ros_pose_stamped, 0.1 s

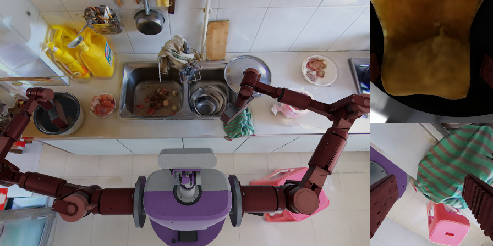R 399 -238 148, 0 0 -100, 64 -76 0, 58. L 434 684 27, -14 -7 -99, 86 48 -15, 92. Camera 12 2 1221, 32 0 -95, -2 -100 -1
right_pose: {position: {x: 0.3994, y: -0.2380, z: 0.1484}, orientation: {x: -0.939, y: -0.343, z: 0.001, w: 0.001}}
right_gripper: {position: 0.0585}
left_pose: {position: {x: 0.4342, y: 0.6842, z: 0.0265}, orientation: {x: -0.503, y: -0.861, z: 0.066, w: 0.041}}
left_gripper: {position: 0.0916}

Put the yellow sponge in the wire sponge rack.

right_pose: {position: {x: 0.3993, y: -0.2380, z: 0.1484}, orientation: {x: -0.939, y: -0.343, z: 0.001, w: 0.001}}
right_gripper: {position: 0.0580}
left_pose: {position: {x: 0.4342, y: 0.6838, z: 0.0264}, orientation: {x: -0.504, y: -0.861, z: 0.064, w: 0.038}}
left_gripper: {position: 0.0492}
